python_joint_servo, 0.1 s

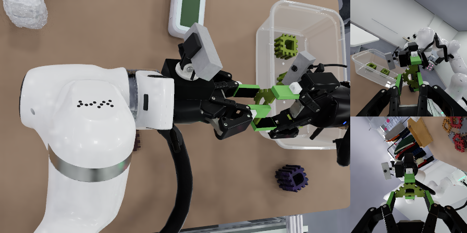R joints 105 -61 -89 -131 45 135 9, 500 -125 255, -5 100 2, -58 -1 -81, 73. L joints -6 19 -25 -114 -106 118 104, 515 -115 244, 0 -100 0, -82 0 58, 40. Camera 446 214 721, 8 -36 -93, -2 -93 36
right.servo_j([1.827, -1.067, -1.553, -2.290, 0.789, 2.364, 0.150])
right.gripper.move(0.073)
left.servo_j([-0.109, 0.333, -0.440, -1.981, -1.857, 2.052, 1.820])
left.gripper.move(0.040)

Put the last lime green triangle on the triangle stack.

right.servo_j([1.833, -1.074, -1.558, -2.285, 0.785, 2.357, 0.149])
right.gripper.move(0.032)
left.gripper.move(0.000)
